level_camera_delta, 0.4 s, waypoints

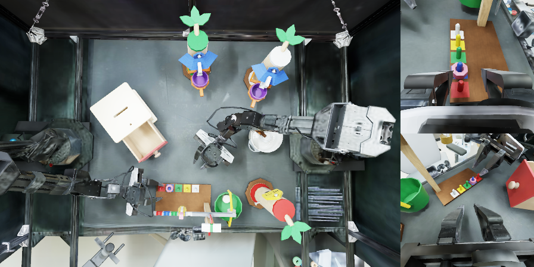R 21 791 -67, -56 50 -66, -76 1 65, 24. L -118 801 -163, 84 52 -16, -12 -12 -99, 36. Camera 852, 3 100 6, 100 -3 0

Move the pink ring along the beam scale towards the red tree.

R500500500500499500501 L500517506509500497501
